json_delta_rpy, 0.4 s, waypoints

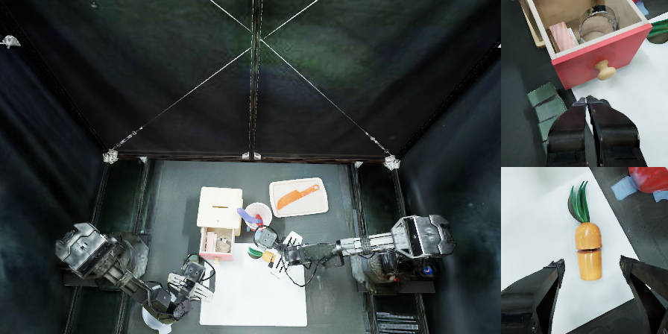R 12 -90 90, 15 33 -93, 88 -48 -3, 57. L -36 160 78, 70 -28 -66, -39 -92 -2, 0. Camera -208 9 1232, 44 -1 -90, 2 -100 1

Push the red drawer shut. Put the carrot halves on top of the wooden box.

{"right": {"position": {"x": -2.3, "y": -2.8, "z": -8.9}, "rotation": {"roll": -1.5, "pitch": -0.1, "yaw": 0.5}, "grip": 0.84}, "left": {"position": {"x": 4.9, "y": -9.7, "z": -8.8}, "rotation": {"roll": -0.9, "pitch": 0.6, "yaw": 0.6}}}
